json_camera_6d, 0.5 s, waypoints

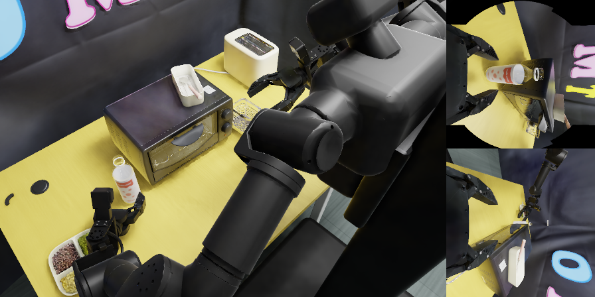R 87 -126 1005, -83 55 9, -40 -69 60, 96. L -288 138 1009, -1 -41 91, 100 -1 0, 83. Camera 927, 0 -65 -76
{"right": {"position": [0.087, -0.126, 1.005], "rotation": [-0.390, -0.458, -0.799, -0.404, -0.695, 0.595], "gripper": 0.096}, "left": {"position": [-0.288, 0.138, 1.009], "rotation": [-0.006, -0.911, -0.413, 1.000, -0.009, 0.004], "gripper": 0.083}}

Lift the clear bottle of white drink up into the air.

{"right": {"position": [0.087, -0.125, 1.005], "rotation": [-0.390, -0.457, -0.799, -0.402, -0.696, 0.594], "gripper": 0.096}, "left": {"position": [-0.291, 0.114, 1.050], "rotation": [-0.006, -0.908, -0.420, 1.000, -0.011, 0.011], "gripper": 0.084}}
